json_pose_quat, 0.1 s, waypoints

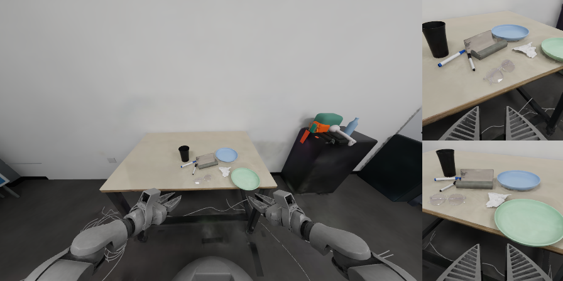R 413 -197 112, 77 36 -53, 42 -91 0, 31. L 413 195 112, 77 -35 -53, -42 -91 0, 31. Base. Camera 49 24 677, 85 0 -53, 1 -100 1
{"right": {"position": [0.413, -0.197, 0.112], "rotation": [0.105, -0.853, -0.189, -0.475], "gripper": 0.031}, "left": {"position": [0.413, 0.195, 0.112], "rotation": [0.104, 0.855, -0.188, 0.472], "gripper": 0.031}, "base": [0.000, 0.000, 0.000]}

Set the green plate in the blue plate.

{"right": {"position": [0.414, -0.196, 0.112], "rotation": [0.103, -0.855, -0.187, -0.473], "gripper": 0.032}, "left": {"position": [0.413, 0.195, 0.111], "rotation": [0.102, 0.857, -0.186, 0.469], "gripper": 0.032}, "base": [0.005, 0.000, 0.000]}
